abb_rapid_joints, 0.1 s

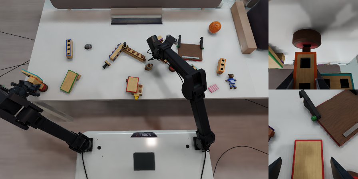R joints 27 139 121 -50 42 61, 540 -161 56, 53 -47 -71, -67 -74 0, 81. L joints 59 118 87 -50 46 -100, 320 593 70, 65 -27 -71, 40 92 1, 31. Camera -42 57 907, 36 -1 -93, -1 -100 1
T_ROB_R: MoveAbsJ [27.0,139.4,121.4,-50.2,42.0,60.6], vmax, fine, tool0;
T_ROB_R: g_MoveTo 81.0;
T_ROB_L: MoveAbsJ [58.7,117.9,87.1,-50.4,46.2,-100.2], vmax, fine, tool0;
T_ROB_L: g_MoveTo 31.1;

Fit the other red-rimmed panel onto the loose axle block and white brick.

T_ROB_R: MoveAbsJ [26.8,139.5,121.5,-50.0,42.1,60.4], vmax, fine, tool0;
T_ROB_L: g_MoveTo 0.0;
